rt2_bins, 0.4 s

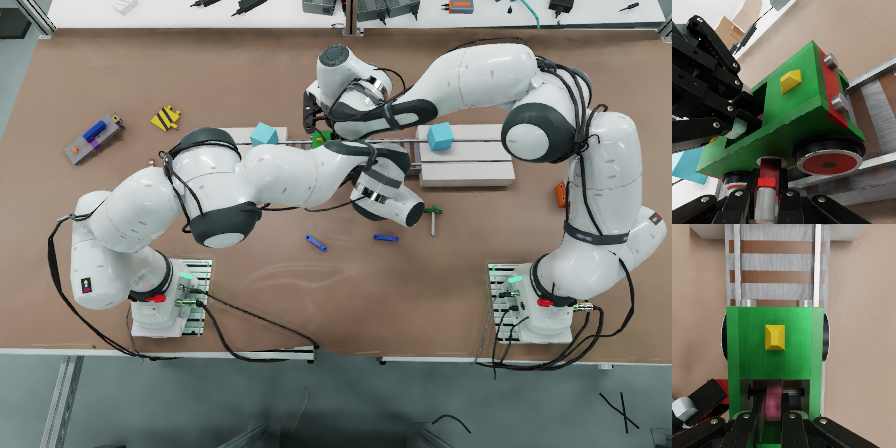R 421 29 116, 0 -4 -100, 100 2 0, 16. L 364 26 95, 70 52 -49, 4 -71 -70, 18. Camera -248 14 1157, 36 2 -93, 1 -100 -2

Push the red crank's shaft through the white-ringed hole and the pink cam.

0 128 128 128 128 128 128 193 128 128 128 127 128 126 167
